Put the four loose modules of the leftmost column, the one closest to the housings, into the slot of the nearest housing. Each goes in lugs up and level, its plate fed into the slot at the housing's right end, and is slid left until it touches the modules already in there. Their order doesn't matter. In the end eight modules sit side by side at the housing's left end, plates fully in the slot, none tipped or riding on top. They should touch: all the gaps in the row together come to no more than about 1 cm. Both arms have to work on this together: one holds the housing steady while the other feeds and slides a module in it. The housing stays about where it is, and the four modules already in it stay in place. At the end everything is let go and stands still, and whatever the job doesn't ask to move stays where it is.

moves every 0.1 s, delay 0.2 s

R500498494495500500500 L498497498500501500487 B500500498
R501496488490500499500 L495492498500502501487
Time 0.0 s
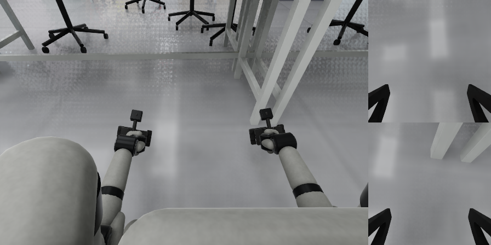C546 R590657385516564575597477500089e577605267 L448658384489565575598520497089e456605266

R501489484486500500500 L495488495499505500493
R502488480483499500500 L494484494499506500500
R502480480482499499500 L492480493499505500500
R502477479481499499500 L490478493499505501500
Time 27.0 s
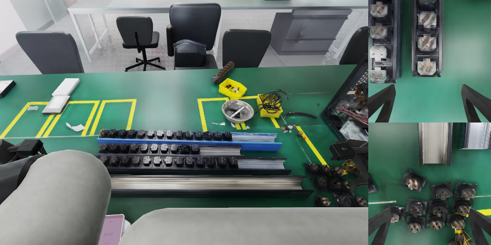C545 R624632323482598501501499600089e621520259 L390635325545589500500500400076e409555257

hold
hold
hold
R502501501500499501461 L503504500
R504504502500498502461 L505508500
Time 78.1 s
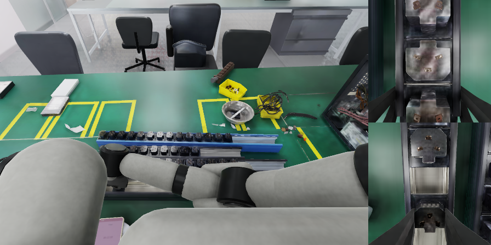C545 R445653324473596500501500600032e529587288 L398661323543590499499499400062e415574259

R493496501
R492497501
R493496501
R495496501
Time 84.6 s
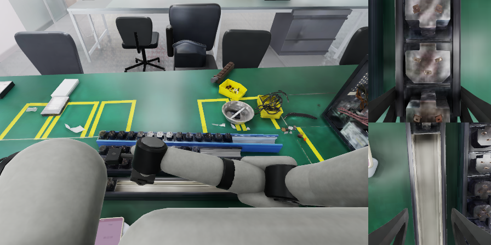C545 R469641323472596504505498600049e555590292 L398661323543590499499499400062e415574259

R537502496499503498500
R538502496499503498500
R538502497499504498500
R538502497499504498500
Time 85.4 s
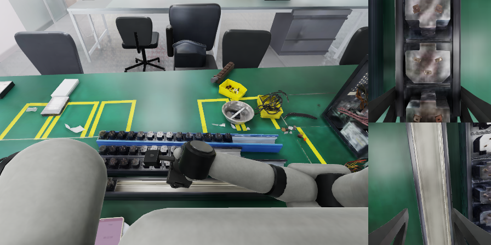C545 R496641321474597505513498599049e579589286 L398661323543590499499499400062e415574259

R534502494499503499500
R536503496499503499500e529489486
R534503495499502499500
R535502495499503499500
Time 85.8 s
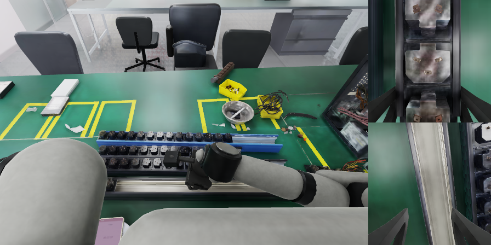C545 R510641320475597505517499599049e590587281 L398661323543590499499499400062e415574259

R534502494499503499500
R534502494499503499500
R533503493498502499500
R533503493498502499500
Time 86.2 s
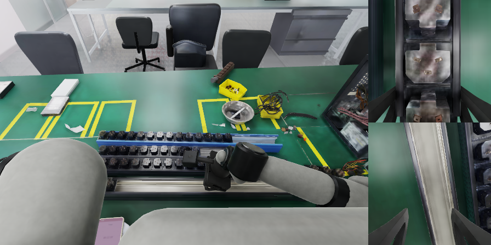C545 R523641319476597506521499598049e600583274 L398661323543590499499499400062e415574259

R532503492498503499500
R531502491498502499500
R527503492498502499500e520475492
R526502494
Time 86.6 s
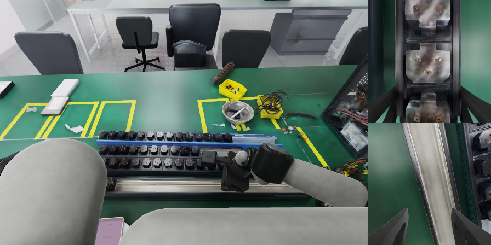C545 R536641319477597507524499597049e609579267 L398661323543590499499499400062e415574259

R524500498500502499500
R525498501
R522498498500501499500
R523499498500502499500
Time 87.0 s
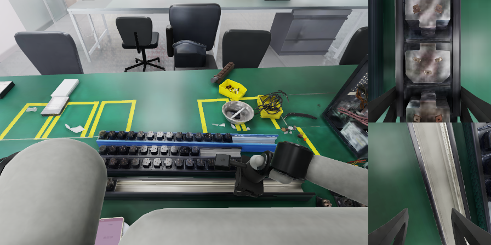C545 R545643316477597506527500596049e616570264 L398661323543590499499499400062e415574259

R522499498
R522499497499502499500
R522499496
R521499498500502499500e505470500
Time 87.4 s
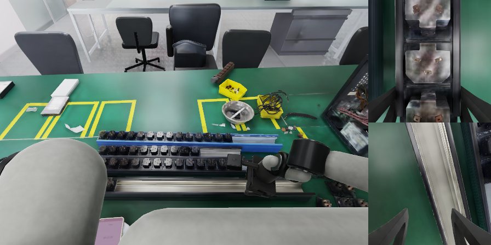C545 R553642316478597507529500596049e620560263 L398661323543590499499499400062e415574259

R521500495e504469500
R525499499499502498500
R527497504501503498500
R524499499500503499500
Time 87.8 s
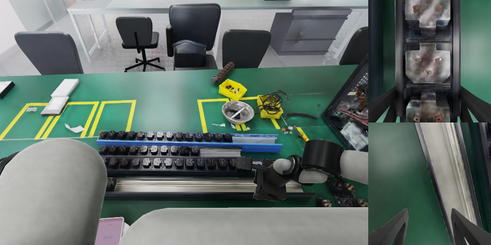C545 R560643314478597506530501595049e622550262 L398661323543590499499499400062e415574259

R524500497
R524500498499502499500e499475498
R524500498499503499500e498476498
R524496503501503499500
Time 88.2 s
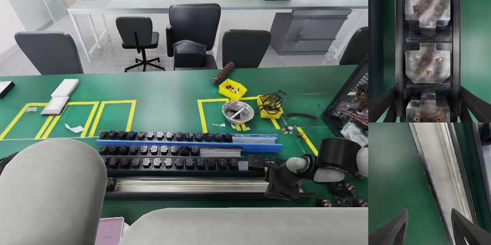C545 R568643314479597507532500595049e623542260 L398661323543590499499499400062e415574259

R523495505502502499500
R523498498500503499500
R528499497499503499500
R529499498499503499500
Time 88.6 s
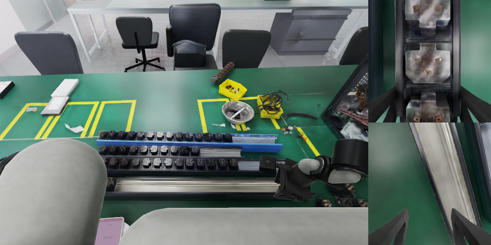C545 R576643313479598507534500594049e623535259 L398661323543590499499499400062e415574259

R536499497499504498500
R538499496499504499500
R541499495499504499500
R541499495499504499500
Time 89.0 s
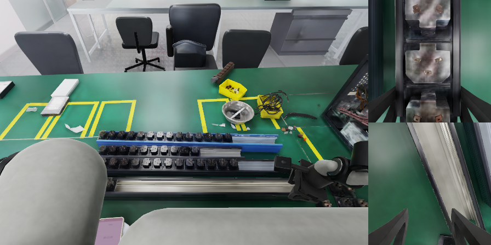C545 R587643313481598508538499593049e622530257 L398661323543590499499499400062e415574259

R529498496499503499500
R529498495499503499500
R532499495499504500500
R532500495499504500500
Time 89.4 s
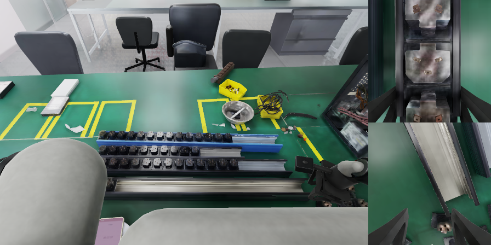C545 R601642313483598510541498591049e622524255 L398661323543590499499499400062e415574259

R533502494499504499500
R532504495499503500500
R525503495498503500500
R521509496
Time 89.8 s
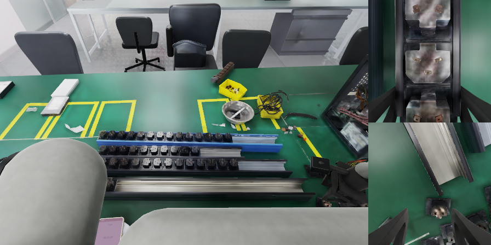C545 R613643312483598510544498590049e621523254 L398661323543590499499499400062e415574259

R515514497
R516517496
R507511496499501501500
R502509499
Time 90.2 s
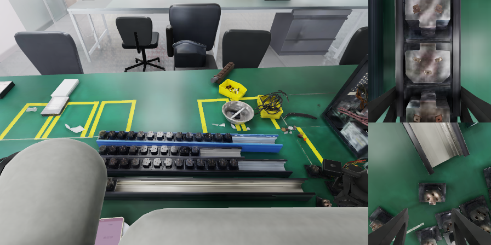C545 R622647311485598510547499588049e622525255 L398661323543590499499499400062e415574259

R502510500
R503511500
R502509499
R502508500
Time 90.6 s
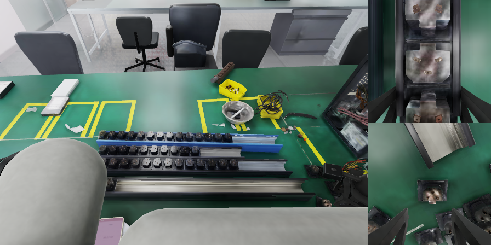C545 R624651310484598509547499588049e623529256 L398661323543590499499499400062e415574259

R502505500
R501505500
R501505500
R502507500
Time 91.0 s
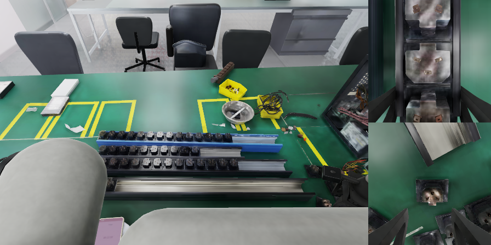C545 R625654310484598509547500588049e623531257 L398661323543590499499499400062e415574259

R501505500
hold
hold
hold
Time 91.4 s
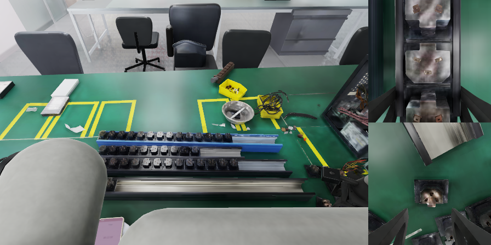C545 R626656310484598509547500588049e623533257 L398661323543590499499499400062e415574259

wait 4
R499504501
R498510502
R497515502
R498515500
R499512500
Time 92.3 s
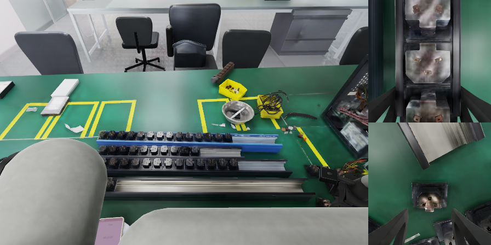C545 R625658311483598510547499588049e623536257 L398661323543590499499499400062e415574259

R500507500
R500506500
R502506499
R502507499
